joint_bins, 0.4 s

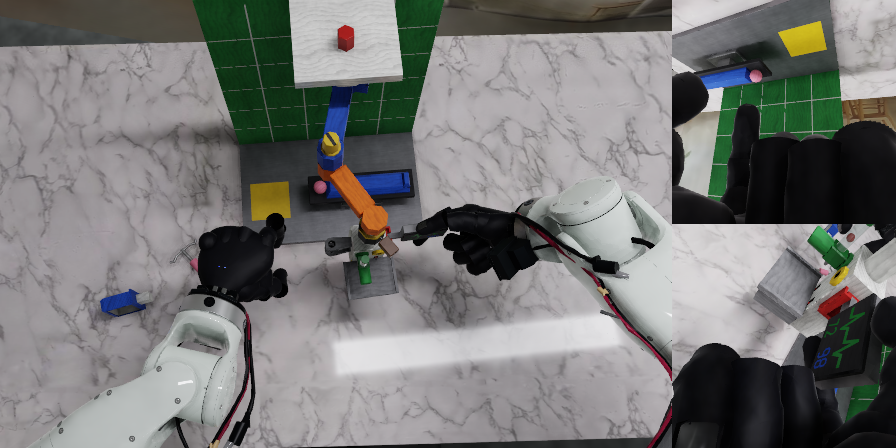R joints -40 -28 21 -93 65 47 21, 426 -148 198, 4 100 -1, -6 1 100, 41, tips -23 -128 201, -10 -177 195, -30 -137 94, -13 -136 82, 2 -128 80. L joints 80 -48 -39 -121 58 42 -17, 407 55 166, 10 -53 -84, 98 18 0, 29, tips -34 148 186, -23 175 182, -29 139 86, -18 136 76, 1 130 70. Camera 165 -24 1124, 29 0 -96, -2 -100 0

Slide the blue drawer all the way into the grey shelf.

88 153 149 77 205 110 29 0 128 128 128 128 128 128 128 128 128 128 128 128 128 128 128 95 136 157 128 175 139 56 88 128 128 128 128 128 128 128 128 128 128 128 128 128 128 128
